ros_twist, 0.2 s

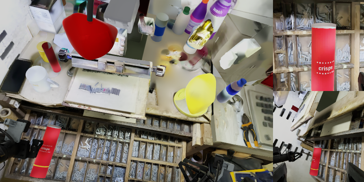R 282 -166 115, 52 83 -19, 38 -43 -82, 73. L 221 413 -40, 52 -3 -85, 11 -99 10, 98. Camera 143 50 732, 50 2 -87, 26 -96 13

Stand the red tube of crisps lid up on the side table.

right_twist: {linear: {x: 0.000, y: 0.000, z: 0.000}, angular: {x: 0.00, y: 0.00, z: 0.00}}
right_gripper: {position: 0.074}
left_twist: {linear: {x: -0.077, y: -0.020, z: -0.095}, angular: {x: -0.04, y: 0.13, z: -0.04}}
left_gripper: {position: 0.098}
